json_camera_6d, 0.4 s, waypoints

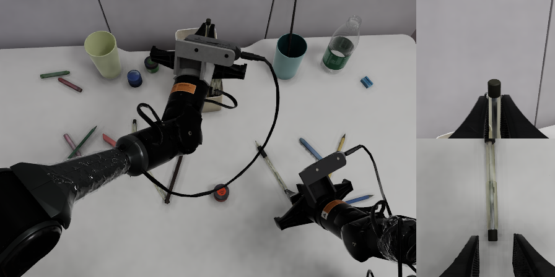R 181 111 808, -29 -17 94, 88 -43 19, 21. L -2 -190 696, 21 -86 47, 98 21 -6, 8. Camera 838, 0 -39 -92
{"right": {"position": [0.181, 0.111, 0.808], "rotation": [-0.372, -0.887, -0.273, 0.883, -0.429, 0.192], "gripper": 0.021}, "left": {"position": [-0.002, -0.190, 0.696], "rotation": [0.044, -0.475, -0.879, 0.977, 0.206, -0.062], "gripper": 0.008}}

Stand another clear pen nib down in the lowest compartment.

{"right": {"position": [0.172, 0.108, 0.841], "rotation": [-0.390, -0.902, -0.183, 0.887, -0.421, 0.187], "gripper": 0.022}, "left": {"position": [0.001, -0.163, 0.762], "rotation": [0.046, -0.481, -0.875, 0.990, 0.138, -0.023], "gripper": 0.000}}
